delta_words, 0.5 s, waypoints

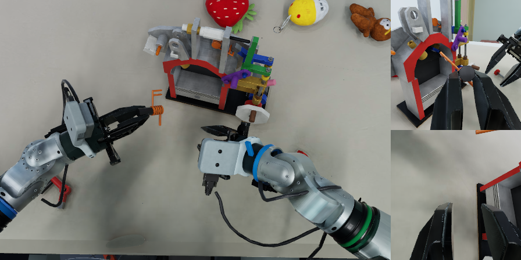R 17 550 197, -69 54 49, 17 -53 83, 30. L -91 501 223, 90 -7 42, 42 1 -91, 12. Camera 663, 0 93 36, 100 0 0

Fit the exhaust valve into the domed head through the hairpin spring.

R right 52 down 8 away 1 tipnear 2 ccw 11 tipright 15 open 10 L left 3 up 16 away 2 ccw 2 tipright 3 close 12
